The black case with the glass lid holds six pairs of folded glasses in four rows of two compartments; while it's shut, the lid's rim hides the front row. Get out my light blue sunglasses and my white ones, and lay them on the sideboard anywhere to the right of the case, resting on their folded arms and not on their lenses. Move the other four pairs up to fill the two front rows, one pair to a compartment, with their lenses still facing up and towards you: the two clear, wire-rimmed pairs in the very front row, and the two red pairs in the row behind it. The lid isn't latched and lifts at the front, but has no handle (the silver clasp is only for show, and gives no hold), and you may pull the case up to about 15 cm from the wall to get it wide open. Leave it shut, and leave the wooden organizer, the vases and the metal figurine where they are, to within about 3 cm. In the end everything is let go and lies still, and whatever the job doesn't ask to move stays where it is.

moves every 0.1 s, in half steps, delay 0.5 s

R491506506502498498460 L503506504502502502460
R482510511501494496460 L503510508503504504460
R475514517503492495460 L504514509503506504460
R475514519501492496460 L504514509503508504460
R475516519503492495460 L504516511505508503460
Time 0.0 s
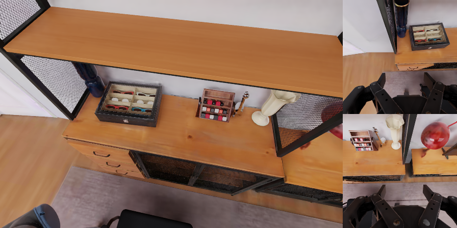C557 R623606267511589545598499479088 L358604318507587549598503480087

R475514517503492495460 L506516511505508503460
R477516516503492495464 L506514511505506503468
R478512514501494496479 L503512508503506504484
R479512516501494496492 L504512509503506504493
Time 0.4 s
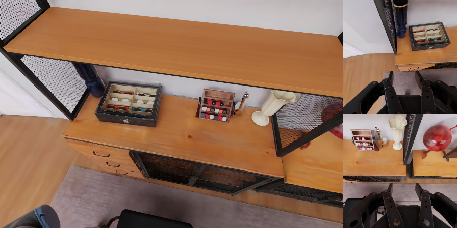C557 R619609270511588547598496483042 L359606320508586550597505476040

R477514516501494496500 L504514509503506504500
R477516516503492495500 L506516511505506503500
R475516517503492495500 L504516509505506503500
R475514517503492495500 L504514509505508503500
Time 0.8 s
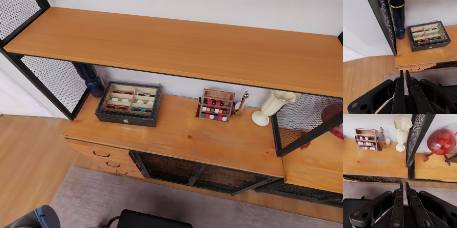C557 R615611272512587549599493487001 L360608322508585552596508472000

R475514517501494496500 L504514509503508506500
R475516517501494496500 L506514511503508506500
R479514516501494496500 L504514509503506504500
R479514516503492495500 L504514509503506504500
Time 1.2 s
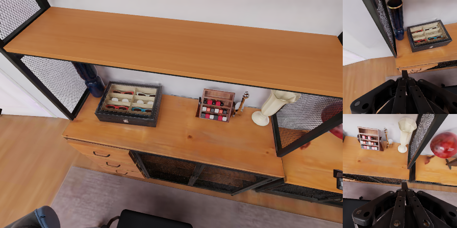C557 R611613275512585551599491491000 L361611323508584553595510469000

R479514516503492495500 L504514509505506503500
R475516517501492496500 L506514511505506503500
R475514517501494496500 L504516509505506503500
R475516517501492496500 L504514509503506504500
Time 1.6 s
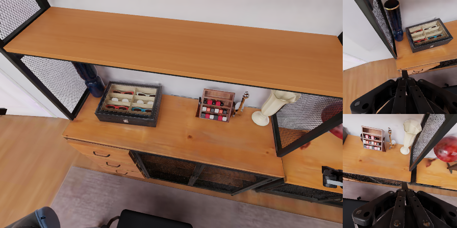C557 R607616278512584552599488496000 L362614325508583555593514465000

R475516517503492495500 L504516511503508504500
R475516519503492493500 L504514511503508504500
R479514516501494496500 L504514509505506503500
R479514516501494496500 L504514509503506504500
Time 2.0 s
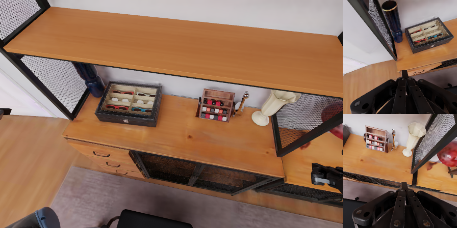C557 R602618281512583554599485500000 L362616327509582557591517462000

R476514514501492496500 L506514509503506504500
R475516517503492493500 L506514511503508504500
R475516517503492495500 L504516509505506503500
R475516517503494495500 L504516511505506503500
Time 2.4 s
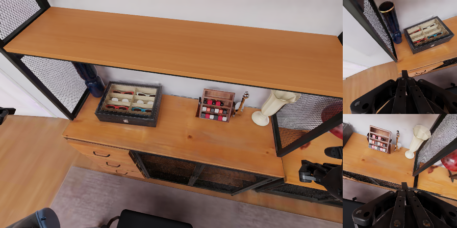C557 R599621284512582556598482504000 L363618329509581558589519459000

R475516517501492496500 L506516509505506503500
R475516517501492496500 L506516511503508504500
R479514516501492496500 L504514509503506504500
R476514514503494495500 L504514509503506504500
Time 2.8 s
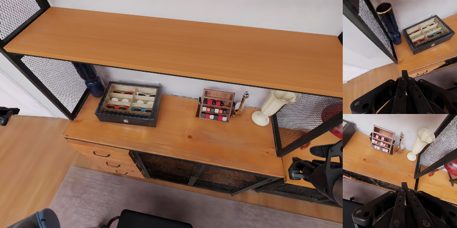C557 R595623287512581558598480508000 L364621330510580559587522455000

R477514516503494495500 L504514509505506503500
R475516517503492495500 L504516509505508503500
R477516516501492496500 L506514511503506504500
R475516517501492494500 L504514509503506504500
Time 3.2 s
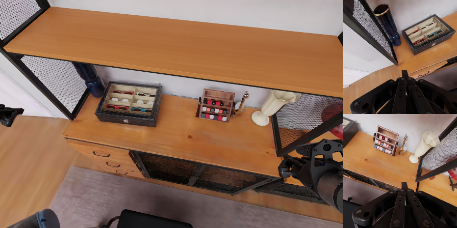C557 R590626290511580559597477512000 L365624332511579561584525453000

R475516517501492494500 L504516511503506504500
R475516517503492493500 L504516509505508505500
R478514514501494496500 L504514509503506504500
R478512514501494496500 L506514509503506504500
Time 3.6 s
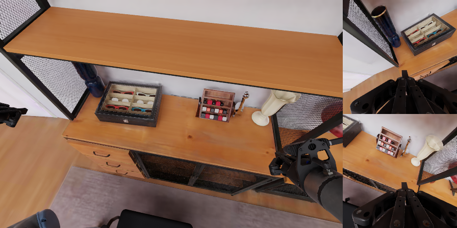C557 R586628293511578561595474516000 L366626334511577562582528450000

R477512516501494496500 L504514509503506504500
R475512519503492495500 L506516511505508503500
R475516517503492495500 L504514509505506503500
R475516517503492495500 L506516511505506503500
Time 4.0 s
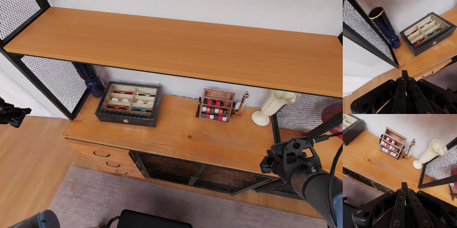C557 R582631296511577563593470520000 L366629335512576563579531447000

R475516517503492495500 L504516509503506504500
R475516517501492496500 L504516511503508504500
R478514514501494496500 L504514509503506504500
R478514514501494496500 L504514509505506503500
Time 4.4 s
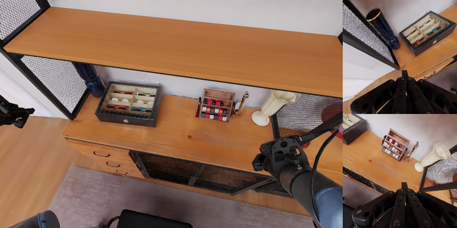C557 R578633299510576564592468524000 L367631337513575565576534445000

R477512516503494495500 L505514507503506504500
R475516517503492495500 L506514509503508504500
R475516517503492495500 L506516511503506504500
R475516517501492496500 L504516511505506503500
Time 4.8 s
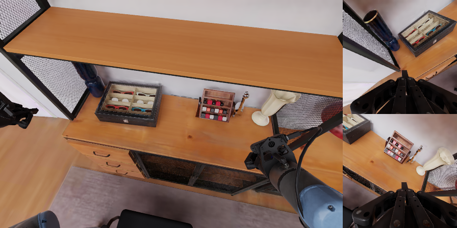C557 R573636302509575566589464528000 L368634339514574566573537443000

R475516517501492494500 L504516509505506503500
R475516517501492494500 L504514509505508505500
R478510514503494495500 L504514509503506504500
R478512514504494497500 L506514509503506504500
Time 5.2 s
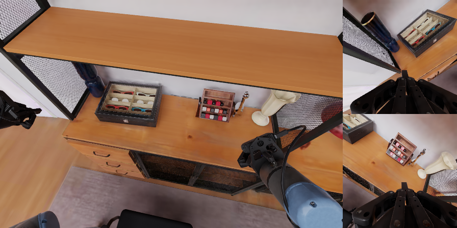C557 R569638305508573568587462531000 L369636341515573567570540441000

R476512514503492495500 L506514509503506504500
R475516517501492496500 L506516509505508503500
R475516517501492494500 L504516509505508503500
R473514519503492495500 L504516509503506504500
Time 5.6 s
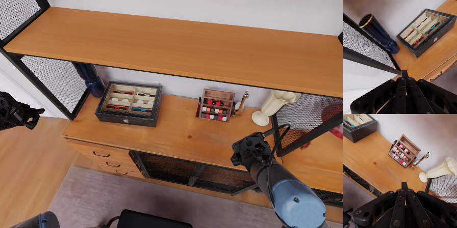C557 R565640308508572569584458534000 L370639343516572568566543439000

R473512517503492495500 L504514511503506504500
R473512517503492495500 L506516511503506504500
R478512514501494496500 L504514509505506503500
R477512516503494495500 L503514508503506504500
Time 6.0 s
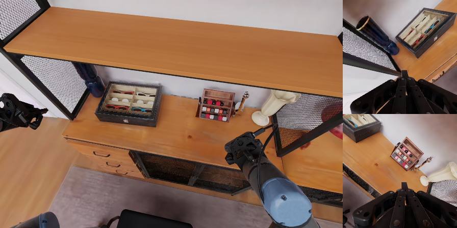C557 R561643310506571570582456537000 L371641344518570569563546437000

R477512516503494495500 L504514509503506504500
R473514517503492495500 L506516509503508504500
R473514517501492496500 L506516511505506503500
R473512517501492496500 L506514509505508503500
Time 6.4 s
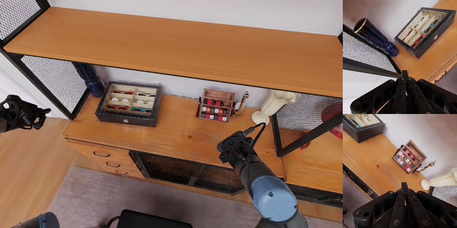C557 R556646313505570572578452540000 L372644346518569570560548436000

R473512519503492495500 L504516511505506503500
R473512517503492495500 L506514509503508504500
R477512516503494495500 L504514509503506504500
R476512514501494496500 L503512508503506504500
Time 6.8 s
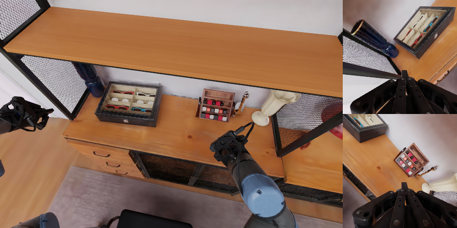C557 R552648316504568573575449543000 L373647348520568570555551434000

R477512516503492495500 L504514509505506503500
R473512517503492495500 L506516509505506503500
R473512517503492495500 L506516511505506503500
R473512517501492496500 L506514509503506504500
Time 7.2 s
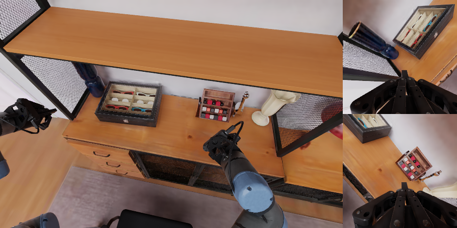C557 R548650319503567574571447545000 L373649349521567571552553433000

R473514519501492496500 L506516509503508504500
R473514517503492495500 L506516509503508506500
R477512516504494497500 L504514509503506504500
R476512514504494497500 L504512509503506504500
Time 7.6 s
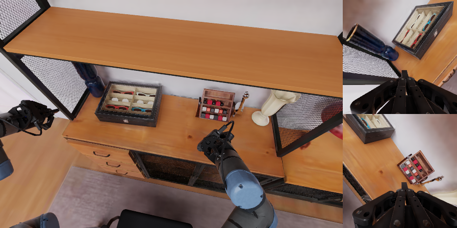C557 R543653322501566575567444548000 L374652352523566572548557433000

R477512516501494496500 L504514509505506503500
R475514517501492496500 L504516509505506503500
R473512517503492495500 L506516509505506503500
R473514517503492495500 L506514509503508504500
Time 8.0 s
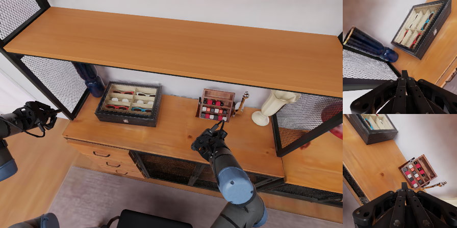C557 R539655325500564576564441550000 L375654353524565572544559432000

R473514517503492495500 L506516511503508506500
R473514519501492496500 L504516509503506504500
R476512514501494496500 L504512509505506503500
R477512516501494496500 L504512509505506503500
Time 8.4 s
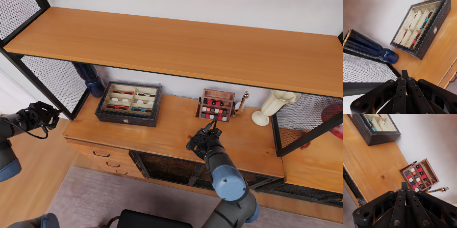C557 R535658328498564577560439552000 L376657355525564573540561432000

R476512514503494495500 L504514509505506503500
R473514517503492495500 L504516509503506504500
R473514517503492495500 L506514509503506504500
R473514519503492495500 L506514511503508504500
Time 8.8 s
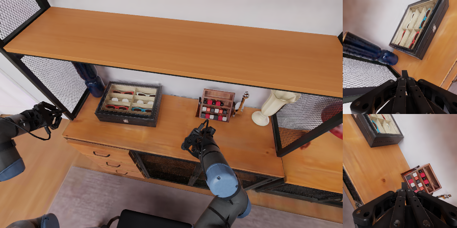C557 R530661331496563578555436554000 L377660357527563573535564432000

R473514517503492495500 L506514511505508503500
R473514517503492495500 L504514511505508503500
R476512514501494496500 L502512510505504503500
R476512514501494496500 L504512509503504504500
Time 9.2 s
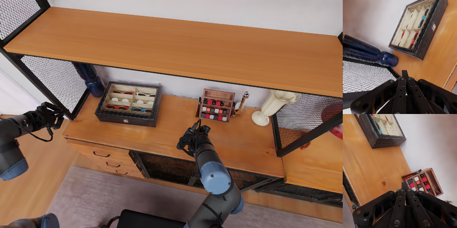C557 R526663334495561579551434555000 L378662358529562573531566432000

R476512514501492496500 L504512509503506504500
R473514517503492495500 L504514511503508506500
R473514519503492495500 L504514511505508505500
R475516519503492495500 L504514511505506505500
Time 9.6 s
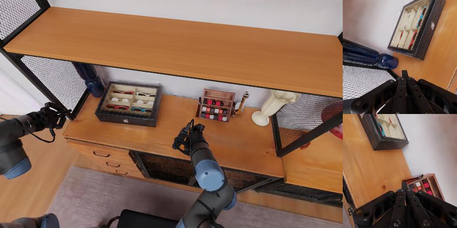C557 R522665337493560579546431556000 L379665360531561573527568432000

R473516517501492496500 L506514511505506503500
R475514517501492496500 L506514511505506503500
R479512516501494496500 L504512509503506504500
R478512514503494495500 L504512509503506504500
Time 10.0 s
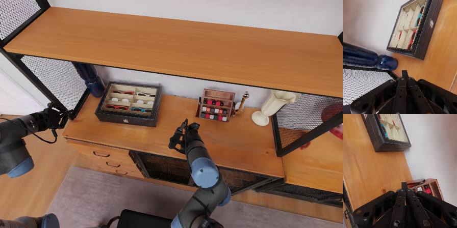C557 R518668340491559580542429557000 L379667362532560573523570433000

R477514516503494495500 L504512509503506504500
R473514517503492495500 L506514511505508503500
R473514517503492495500 L506514511505508503500
R473514517503492495500 L504514511505508503500
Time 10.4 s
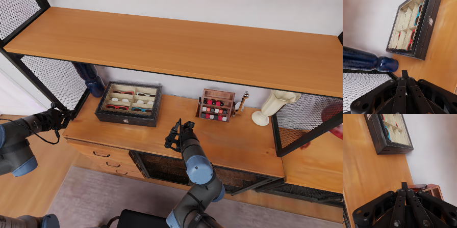C557 R513670343489559580537428558000 L380670363533559574518573434000

R473516517501492496500 L504514511505506503500
R473516517501492496500 L504514511505506503500
R478512514502494498500 L504512509503506504500
R479512516503494495500 L504512509503506504500
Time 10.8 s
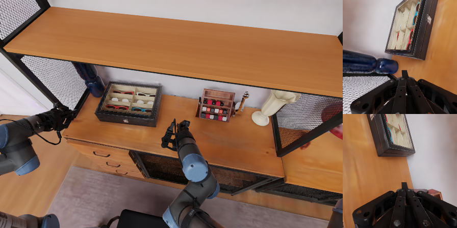C557 R509673346487557581532425558000 L381673365536558573514574435000

R477514516503494495500 L504512509503506504500
R475516519503492495500 L506516511505506503500
R475516517501492496500 L506514511505508505500
R473514517501492496500 L506514511505508505500
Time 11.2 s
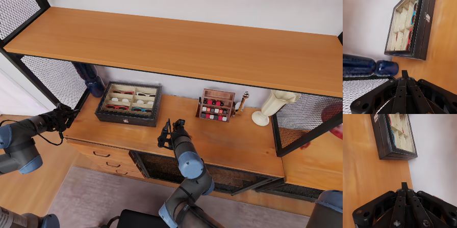C557 R504675348485557581527424559000 L382675367537557573510576436000

R475514519503492495500 L504514511505508503500
R477514516503492495500 L504514511505506503500
R479514516503494495500 L504512509503506504500
R480512514501496496500 L503510508503504504500
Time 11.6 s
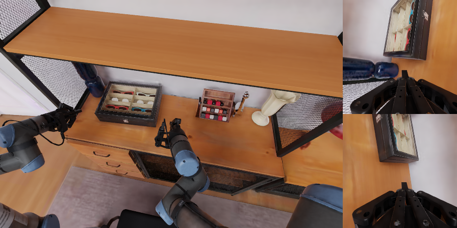C557 R500678351483556581523422559000 L383678368539556573506577437000

R482512513502496498500 L503512508502504502500
R482510511502494498500 L503512508502504502500
R484510511502494498500 L501508508503504504500
R486508511 L501506506503504504500
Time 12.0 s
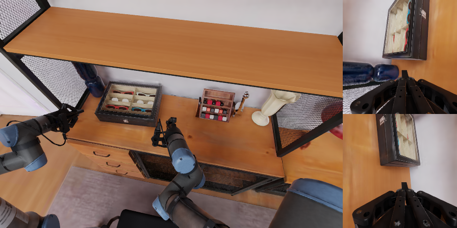C557 R496680354481555581518421558000 L384680370541555573501579439000

R488508510502496498500 L503508506
R487508508 L503508506502504502500
R489508508502496498500 L503506506
R491506508 L501504506
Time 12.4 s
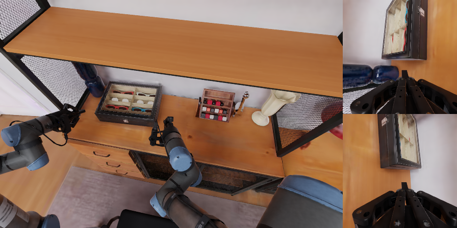C557 R493682356479555581515420558000 L384682371541555572499580440000

R491506506500498498500 L501504504502502502500
R493506505500498498500 L501504504
R493506505 L501504504
R493506505 L501504504500502500500
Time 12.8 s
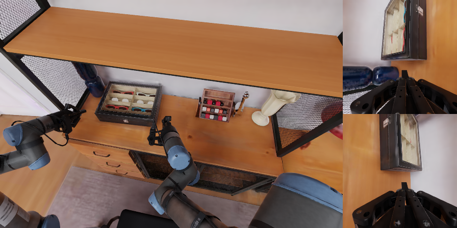C557 R491683358478554581512419557000 L385683372542555572496581441000

R495502505502498500500 L501504504
R494504503 L500504502
R494504503 L498504502500502502500
R495504505
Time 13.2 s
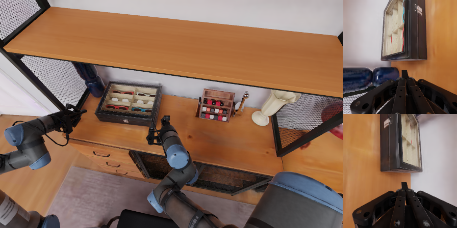C557 R490684358478555581511419558000 L385684373543554572495581442000

R495504505500498498500 L500502502
R494504503 L501502504
R496504503 L501502504502502500500
R497504505 L501502504
